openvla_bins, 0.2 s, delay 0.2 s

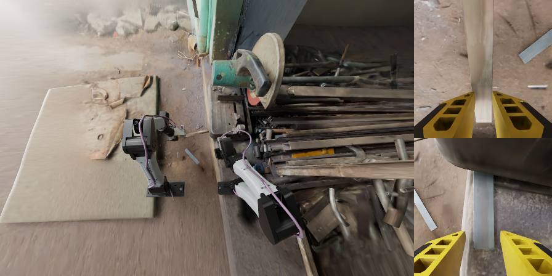R 93 81 759, -14 -11 98, 97 -20 12, 44. L -221 -8 860, 25 31 92, 12 93 -35, 21. Camera 886, 4 -35 -94

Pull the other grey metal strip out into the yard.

128 128 128 128 128 128 120 128 128 128 128 128 128 0
